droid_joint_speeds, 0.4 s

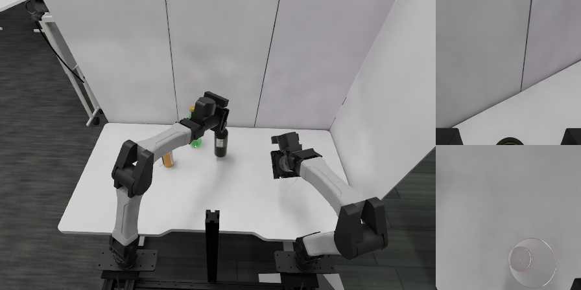R joints 17 71 54 -40 12 7, 279 -254 151, 57 -5 -82, 7 -99 11, 45. L joints -33 114 96 -4 0 0, 493 -16 218, 77 -50 -39, -55 -84 -1, 26. Camera -290 5 968, 66 -1 -75, 1 -100 2

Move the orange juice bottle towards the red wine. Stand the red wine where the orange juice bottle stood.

[0.02, -0.01, -0.01, 0.02, 0.01, 0.00, 0.36, 0.00, 0.03, -0.27, 0.31, 0.00, 0.01, 1.00]
